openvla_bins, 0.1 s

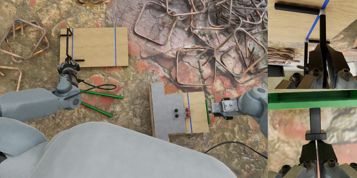R 374 102 1136, -14 19 97, -7 -98 18, 3. L -297 -147 1150, -18 -60 78, -97 23 -5, 8. Camera 1174, 0 -18 -98

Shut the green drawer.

126 128 128 128 128 128 8 128 128 128 128 128 128 0
